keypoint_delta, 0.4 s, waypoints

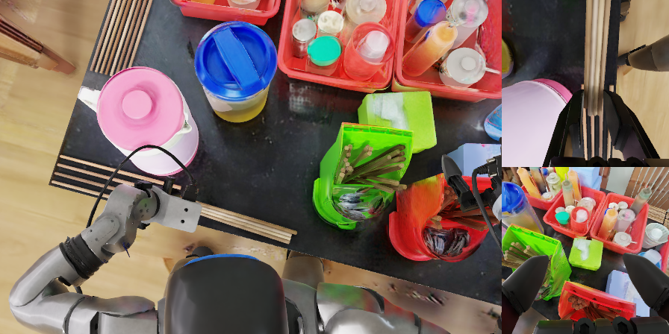R 307 690 133, -23 59 77, 96 3 27, 82. L -140 945 88, 30 94 13, -29 22 -93, 21. Camera 1031, 0 99 16, 100 0 0

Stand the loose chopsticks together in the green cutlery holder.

R499500500501500500501499500 L509478499499494552489498510
